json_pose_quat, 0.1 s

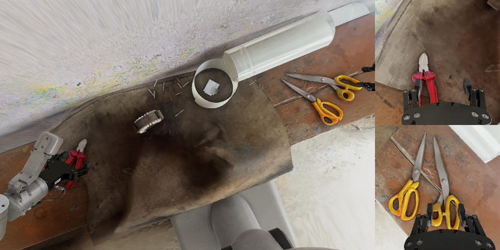R 319 -505 124, 34 38 -86, 75 -67 0, 41. L 377 388 109, 28 -26 -92, -68 -73 0, 69. Camera 318 56 767, 7 -3 -100, -34 -94 0
{"right": {"position": [0.319, -0.505, 0.124], "rotation": [0.106, -0.881, -0.394, -0.239], "gripper": 0.041}, "left": {"position": [0.377, 0.388, 0.109], "rotation": [0.073, 0.912, -0.358, 0.184], "gripper": 0.069}}

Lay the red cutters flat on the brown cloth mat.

{"right": {"gripper": 0.042}, "left": {"position": [0.373, 0.434, 0.073], "rotation": [0.063, 0.920, -0.348, 0.169]}}
